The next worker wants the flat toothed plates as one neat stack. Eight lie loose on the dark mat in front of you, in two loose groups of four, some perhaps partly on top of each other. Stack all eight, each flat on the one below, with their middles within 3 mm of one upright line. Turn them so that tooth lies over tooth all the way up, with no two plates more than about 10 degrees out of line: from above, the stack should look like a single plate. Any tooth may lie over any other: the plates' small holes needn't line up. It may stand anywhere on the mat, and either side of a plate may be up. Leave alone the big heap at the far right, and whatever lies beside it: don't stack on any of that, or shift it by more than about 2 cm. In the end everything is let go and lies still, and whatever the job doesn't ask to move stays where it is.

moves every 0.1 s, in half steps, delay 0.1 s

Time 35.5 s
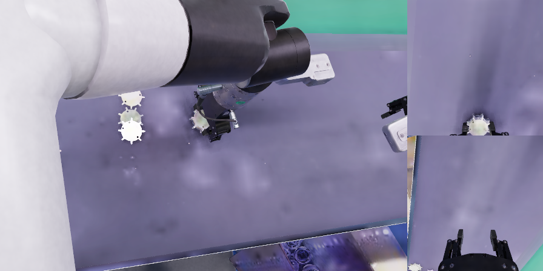C568 R633652305500600500455500589050e680566244 L549671309500600500532500405040e488564284

hold
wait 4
L500500500500500500514
L500500500500500500510
L500500500500500500506
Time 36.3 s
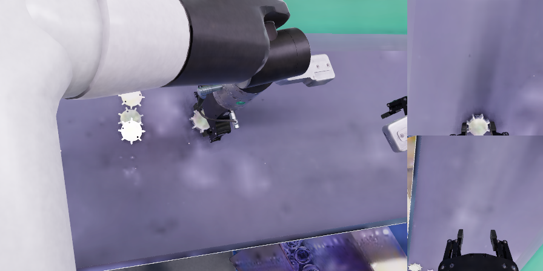C568 R633652305500600500455500589050e680566244 L549671309500600500532500405046e488564284

hold
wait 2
L500490500
L500482500
L475484494500496500500
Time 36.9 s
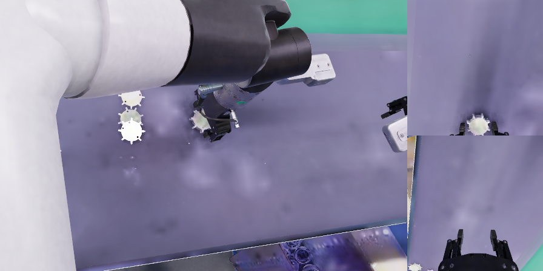C568 R633652305500600500455500589050e680566244 L549670309500600500532500405049e487563284

L447490488e464464493
L416496481498492499500e441456486
L393496480499490502500
L393502480499488502500
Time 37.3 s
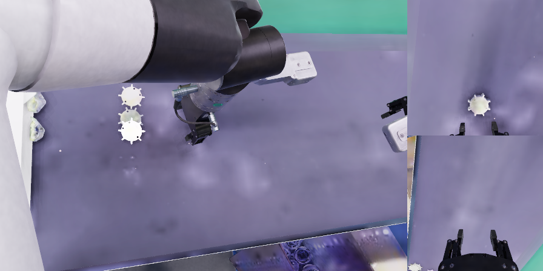C568 R633652305500600500455500589050e680566244 L537669306501600500536500407049e479557282

L404504479500488500500
L428506482500492500500
L450504487e467488484
L477502493e490490493
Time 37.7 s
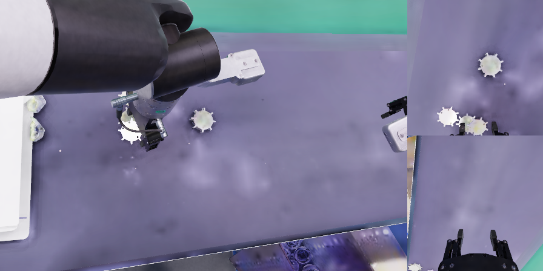C568 R633652305500600500455500589050e680566244 L520670302500600500541500409049e466554277

L492500500
hold
hold
L499512498507498504500
L499522498515498507500
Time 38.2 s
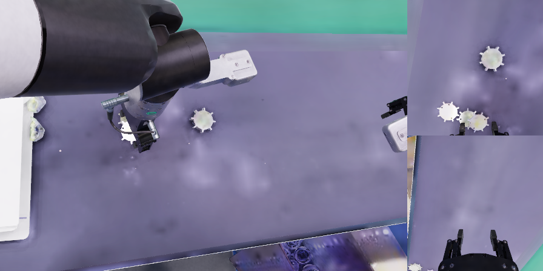C568 R633652305500600500455500589050e680566244 L518670302499600502542502409049e464554276

L504522489508502502500
L505516491
L501508496500500500484
L501504496499500502484
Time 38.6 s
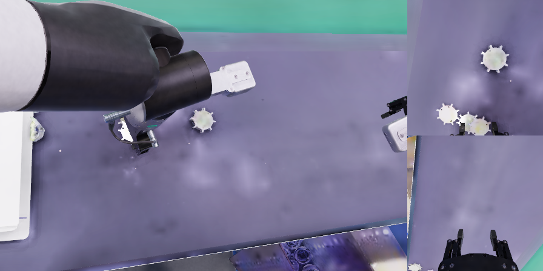C568 R633652305500600500455500589050e680566244 L518673302497600507542508409047e465556277

L499504498499500502489
L501504496498500499494
L501504496498500499494
L499504496500500500494
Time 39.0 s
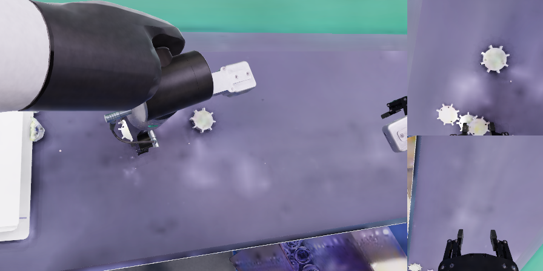C568 R633652305500600500455500589050e680566244 L518673302497600507542508409040e465556277

L499492496500500500504
L499480496
L525474506498502499500
L554476514497504497500
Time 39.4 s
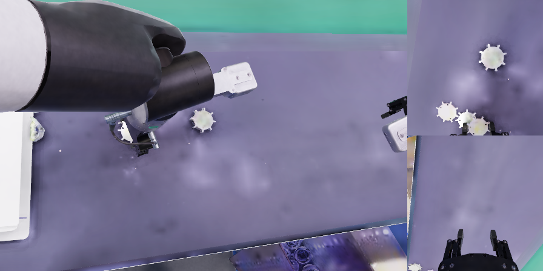C568 R633652305500600500455500589050e680566244 L518671301497600506541507409040e466555277

L585478522495508496500
L601478527494510498500
L606486524494510498500
L599494520495510496500e590502521
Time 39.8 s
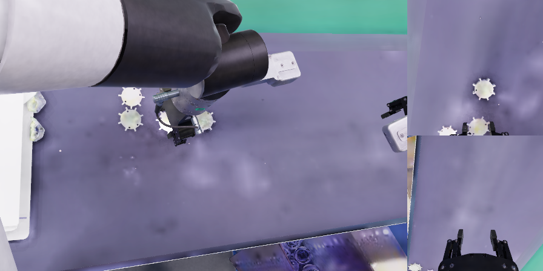C568 R633652305500600500455500589050e680566244 L535667306498600503537503407040e477555281

L571506515497508497500e569504513
L546514514
L521518506
L507518498
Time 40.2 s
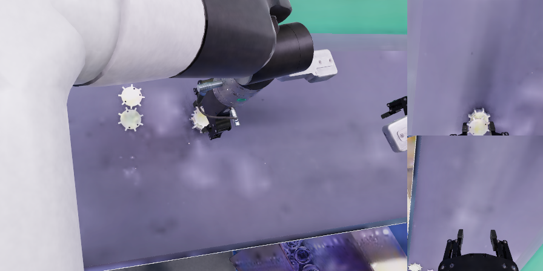C568 R633652305500600500455500589050e680566244 L548668309500600501533501406040e490556284

L498510499
L501504498
hold
hold
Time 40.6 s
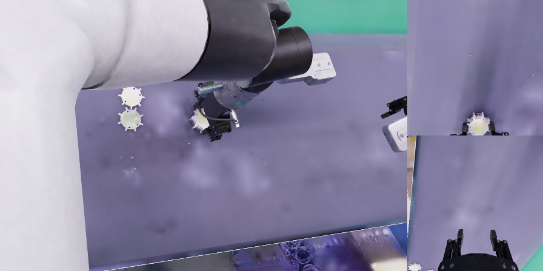C568 R633652305500600500455500589050e680566244 L549670309500600501533501406040e491558284

L500502500
L499504498
L499504498
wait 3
L500500500498502499514
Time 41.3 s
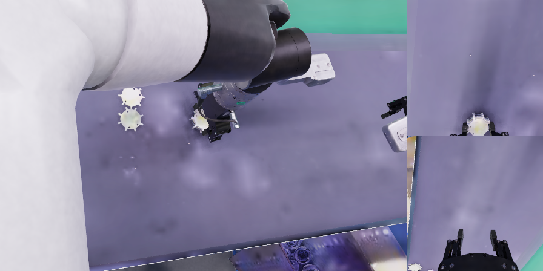C568 R633652305500600500455500589050e680566244 L549670309500600501533501406040e491558284

L500500500498502499510
L499500502500500500506
hold
hold
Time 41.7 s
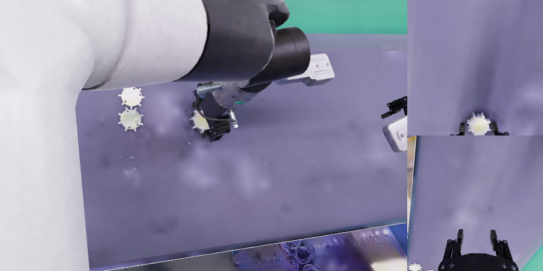C568 R633652305500600500455500589050e680566244 L548671309500600500532500405049e491558284

hold
L500490500
L499482502
L488484505500514500500
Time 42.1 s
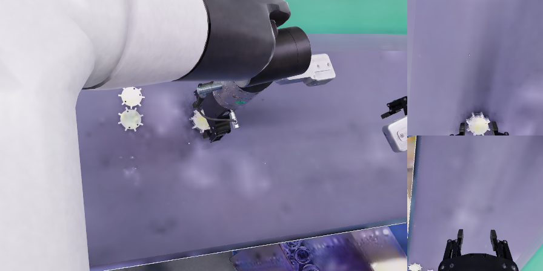C568 R633652305500600500455500589050e680566244 L549670308500600500532500405049e491557284

L477492506500530500500
L463496512501544502500
L454496513501554502500
L450498514499556502500e470486495
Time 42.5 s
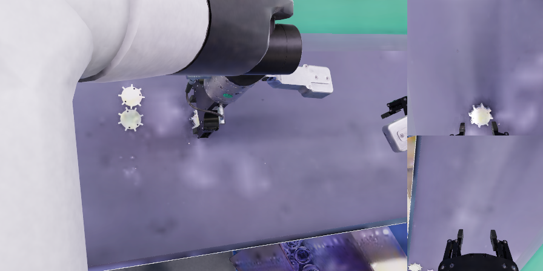C568 R633652305500600500455500589050e680566244 L544668310501600500506500400049e490552283

L450498512499556502500e459500496
L458502508499554498500
L453502509500556500500
L448500513499554502500e464500493
